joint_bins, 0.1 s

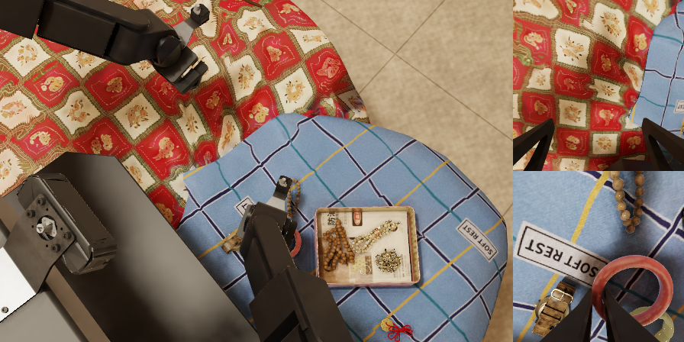R joints -35 5 93 -56 -67 -30 45, 336 4 31, 5 7 -100, 49 -87 -3, 12. L joints 47 -54 -86 95 93 46 -37, 387 327 208, 19 2 -98, 12 -99 1, 89. Camera 137 -203 1285, 21 25 -95, 77 -64 0

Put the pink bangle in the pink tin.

123 133 128 117 128 123 134 0 128 128 128 128 128 128 128 229
